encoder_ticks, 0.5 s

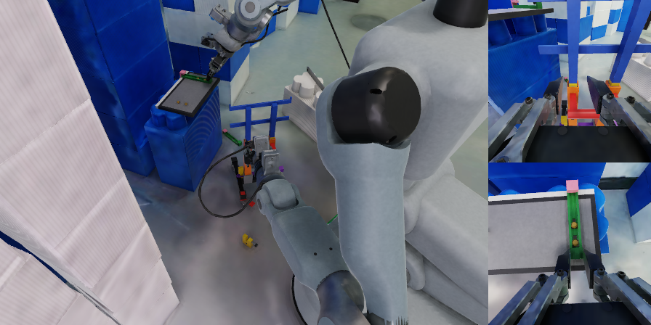R joints 43 75 -95 81 139 -26 29, 635 35 396, 45 23 -86, 46 -89 0, 18. L joints 101 -66 -19 -119 -8 0 7, 367 77 311, 84 -48 -26, -50 -87 0, 33. Camera -143 566 1000, 50 -44 -75, -66 -75 0
2538,2905,972,2974,3624,1752,2374,18,3199,1295,1837,695,1957,2050,2132,33

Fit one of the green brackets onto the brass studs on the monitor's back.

2537,2907,971,2971,3622,1751,2373,32,3199,1295,1837,695,1957,2050,2132,34
